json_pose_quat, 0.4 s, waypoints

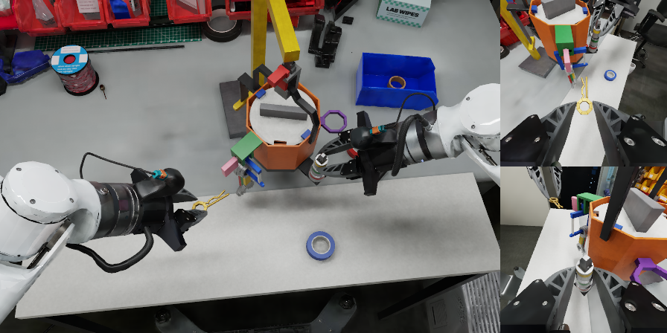R 439 -108 189, 14 76 -63, 99 -11 9, 22. L 362 119 203, 29 -57 -77, -88 -48 2, 24. Camera 94 51 899, 44 -4 -90, -8 -100 0
{"right": {"position": [0.439, -0.108, 0.189], "rotation": [0.254, -0.658, -0.619, -0.346], "gripper": 0.022}, "left": {"position": [0.362, 0.119, 0.203], "rotation": [0.181, 0.810, -0.479, 0.288], "gripper": 0.024}}

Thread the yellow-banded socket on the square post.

{"right": {"position": [0.439, -0.108, 0.188], "rotation": [0.254, -0.658, -0.619, -0.347], "gripper": 0.041}, "left": {"gripper": 0.000}}
